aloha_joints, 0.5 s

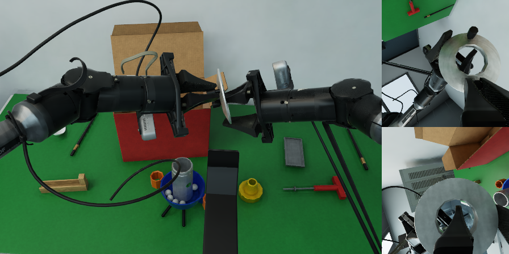R joints 17 85 -63 76 52 1, 311 -35 297, 29 88 -37, -22 -32 -92, 47. L joints -27 76 -64 -76 36 -65, 291 0 356, 41 -87 -27, 83 23 51, 13. Camera -196 11 752, 71 3 -70, 5 -100 0
[-0.476, 1.331, -1.110, -1.330, 0.633, -1.127, 0.13, 0.295, 1.475, -1.102, 1.318, 0.912, 0.024, 0.47]

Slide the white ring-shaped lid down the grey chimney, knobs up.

[-0.478, 1.322, -1.104, -1.334, 0.622, -1.126, 0.00, 0.173, 1.395, -1.083, 1.255, 1.041, 0.036, 0.48]
